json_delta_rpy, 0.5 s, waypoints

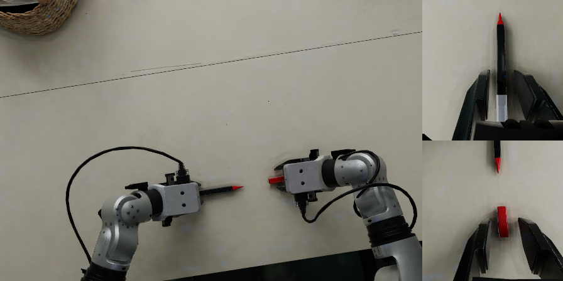R 310 -100 13, -1 70 -71, 100 1 -1, 31. L 299 62 12, 1 -70 -71, -100 -2 1, 29. Camera 355 29 853, 5 -1 -100, -12 -99 0

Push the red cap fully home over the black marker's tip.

{"right": {"position": {"x": -0.1, "y": 0.2, "z": 0.9}, "rotation": {"roll": 0.1, "pitch": 0.0, "yaw": 0.0}, "grip": 0.00}, "left": {"position": {"x": 0.3, "y": -0.7, "z": 0.2}, "rotation": {"roll": -0.2, "pitch": 0.1, "yaw": 0.4}, "grip": 0.00}}
